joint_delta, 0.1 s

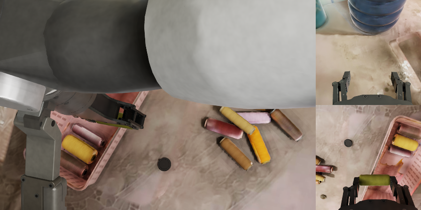R joints 106 6 -115 -107 10 3 64, 272 25 102, 1 -2 -100, -1 100 -2, 55. L joints 75 33 -82 -125 -52 33 -53, 257 438 240, 74 -30 -60, -36 -93 1, 72. Camera 187 -178 692, 18 24 -95, 20 -96 -20

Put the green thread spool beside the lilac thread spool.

R479427543569576650519494
